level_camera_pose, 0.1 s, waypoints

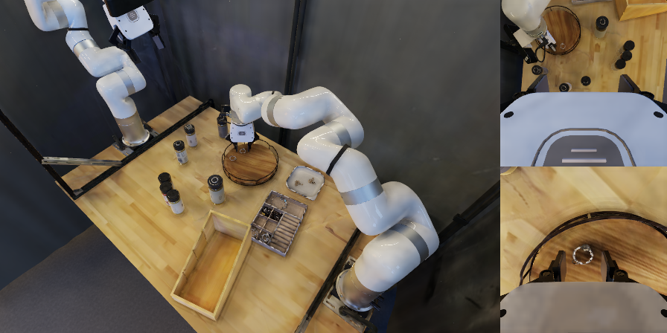R -36 849 812, 0 100 0, 100 0 1, 44. L -300 407 775, 36 91 -21, -56 3 -83, 89. Camera 895, 0 77 64, 100 0 0
R491712453500600500600500501044 L425602444536591479444503417089

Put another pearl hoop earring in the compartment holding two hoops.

R491714453500600500600500501045
